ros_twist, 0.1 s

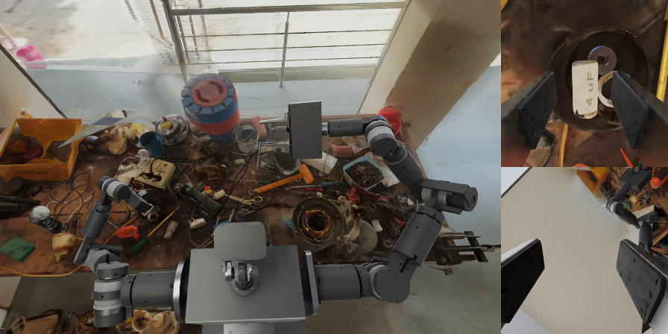R 381 -74 625, 11 98 -17, -66 -6 -75, 55. L 422 487 73, 15 -12 -98, -65 -76 0, 42. Camera -109 -31 1226, 53 1 -85, -3 -100 -3

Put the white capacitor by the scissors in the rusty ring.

right_twist: {linear: {x: 0.000, y: 0.000, z: 0.000}, angular: {x: 0.00, y: 0.00, z: 0.00}}
right_gripper: {position: 0.056}
left_twist: {linear: {x: 0.004, y: -0.002, z: 0.005}, angular: {x: 0.00, y: 0.00, z: 0.00}}
left_gripper: {position: 0.042}
